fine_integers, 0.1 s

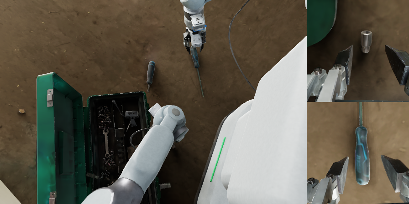R 251 -448 72, -23 16 -96, 86 50 -12, 49. L 211 -27 62, -8 1 -100, -50 -87 3, 44. Camera 218 146 1100, 11 -28 -95, -93 -37 0
25056,-44774,7207,-14375,-24669,-382,4908,21127,-2728,6237,30228,-8114,-1327,4438

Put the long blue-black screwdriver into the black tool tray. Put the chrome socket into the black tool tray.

24841,-45119,6980,-14339,-24665,-409,5012,21018,-2834,5931,30207,-8052,-1370,4350
